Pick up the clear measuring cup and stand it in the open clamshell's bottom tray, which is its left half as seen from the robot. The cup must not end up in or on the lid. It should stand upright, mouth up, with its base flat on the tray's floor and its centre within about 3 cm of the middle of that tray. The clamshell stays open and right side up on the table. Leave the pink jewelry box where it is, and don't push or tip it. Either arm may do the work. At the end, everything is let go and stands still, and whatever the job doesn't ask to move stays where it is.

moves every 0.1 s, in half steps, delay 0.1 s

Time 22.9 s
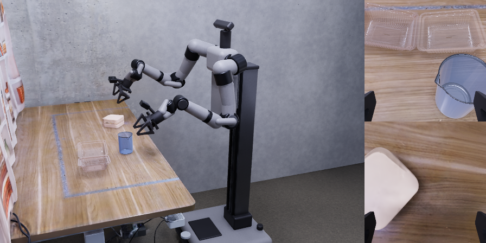C520 R401661791441581499460472587089e491641827 L443665677415547477473498596088e558665712

L504524537496506499500
L503522527496504501500
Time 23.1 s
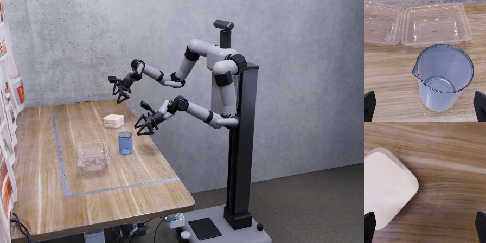C520 R401661791441581499460472587089e491641827 L443667680414547479475498597088e560665713

L502524524498504499500
L502524518498504499500
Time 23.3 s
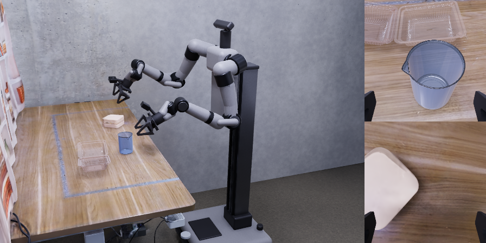C520 R401661791441581499460472587089e491641827 L443669684414546481477499597088e562666714

L501516509
L502518505
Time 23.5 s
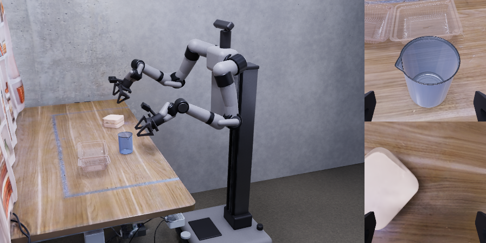C520 R401661791441581499460472587089e491641827 L443671684413546481478499598088e563666714

L502518505499502497500
L502520507
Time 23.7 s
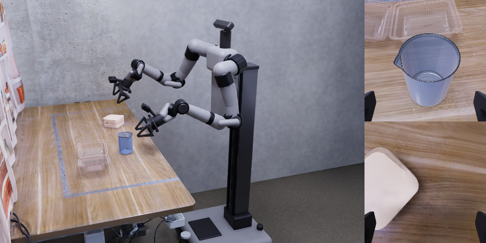C520 R401661791441581499460472587089e491641827 L443671684413546481478499598088e563666714

L502520507498504499500
L499520508
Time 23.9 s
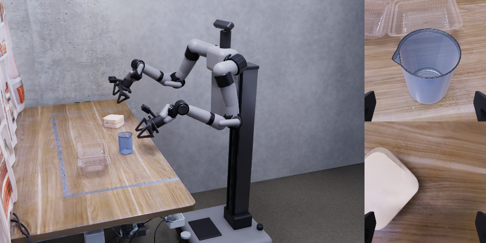C520 R401661791441581499460472587089e491641827 L443673685413546482479499598088e564666714

L502522505499504497500
L502512507
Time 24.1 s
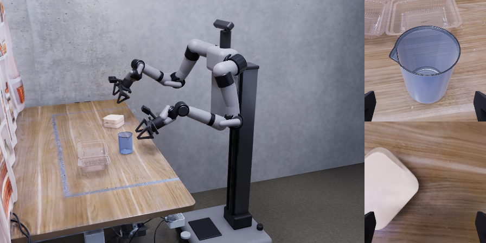C520 R401661791441581499460472587089e491641827 L443675685413547483480500598088e564666713

L501504503
hold
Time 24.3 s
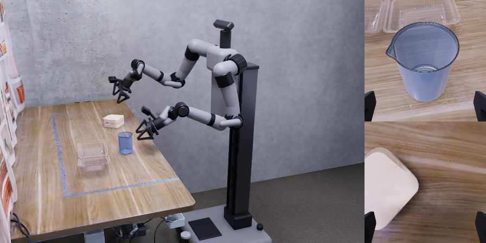C520 R401661791441581499460472587089e491641827 L443675685413547483481500598088e564666713

L501502503
L501504503
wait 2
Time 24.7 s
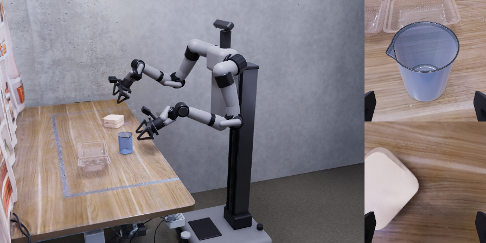C520 R401661791441581499460472587089e491641827 L443675685413547483481500598088e565666713

hold
hold
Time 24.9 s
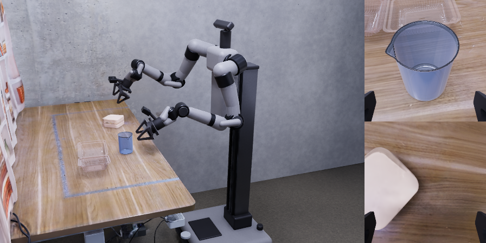C520 R401661791441581499460472587089e491641827 L443676685413547483481500598088e565666713

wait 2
L484510498
L470520495
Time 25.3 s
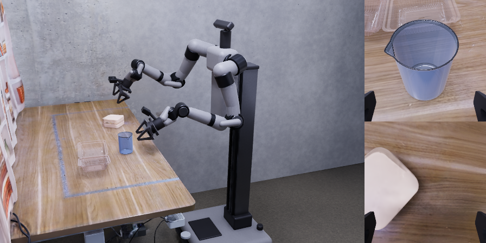C520 R401661791441581499460472587089e491641827 L443678685414547483481500598088e564666713

L458522493
L448498490
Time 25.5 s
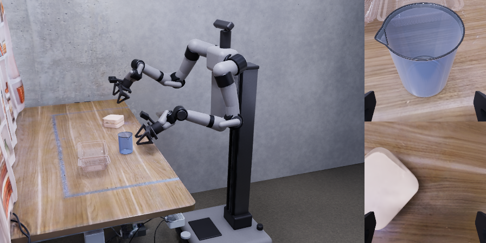C520 R401661791441581499460472587089e491641827 L441682685415549483481500598088e563665713

L452494491
L472490496
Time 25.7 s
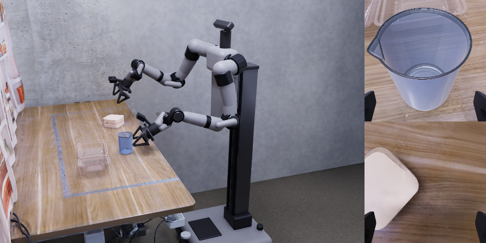C520 R401661791441581499460472587089e491641827 L436683684414549483481501598088e559665712

L475490498
L474490497
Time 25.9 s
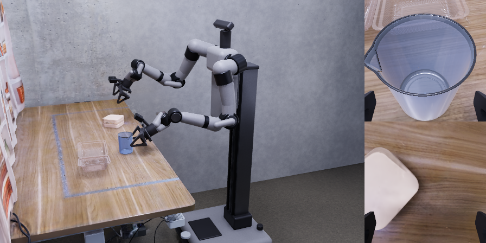C520 R401661791441581499460472587089e491641827 L434684684414548483481501598088e557664712

L474490497
L475486498
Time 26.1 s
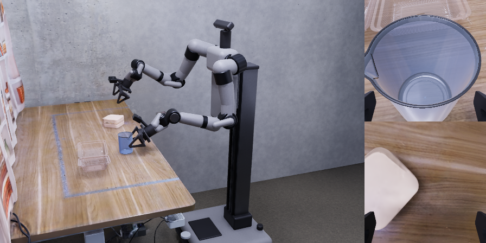C520 R401661791441581499460472587089e491641827 L433684683414549483481501598088e555664712

L478488496
L478488496
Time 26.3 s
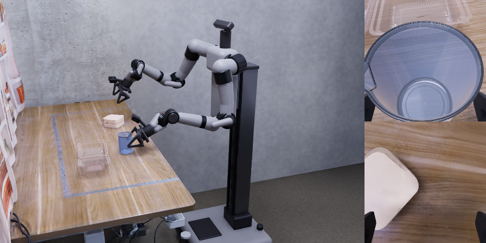C520 R401661791441581499460472587089e491641827 L431684683414549483481500598088e554663712

L477486498
L481486500
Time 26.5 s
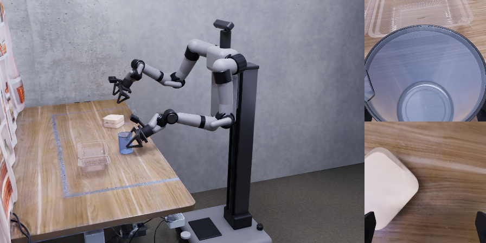C520 R401661791441581499460472587089e491641827 L429685682414549483481501598088e552663712

L487486500
L491488501
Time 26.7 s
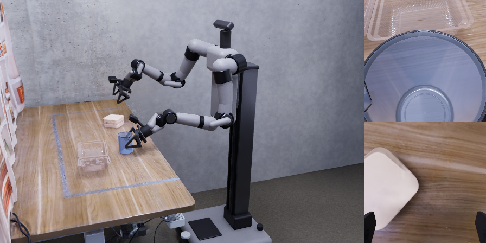C520 R401661791441581499460472587089e491641827 L429684683414548483481500598088e552663712

L494488500499500502469
L494488500499500502469
